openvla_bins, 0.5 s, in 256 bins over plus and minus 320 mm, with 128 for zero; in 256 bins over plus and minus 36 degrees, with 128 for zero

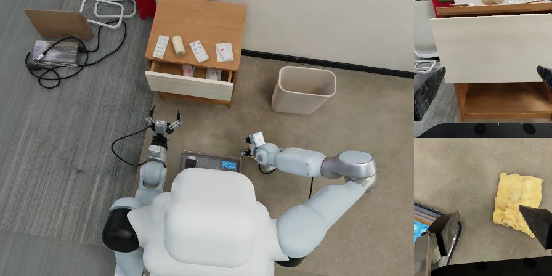R 214 57 1502, -10 -3 99, 95 -28 9, 72. L -168 -131 1263, 12 -92 38, 99 13 0, 101. Camera 1549, 1 -30 -95

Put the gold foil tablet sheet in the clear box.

141 130 141 128 136 161 232 128 128 128 128 128 128 255
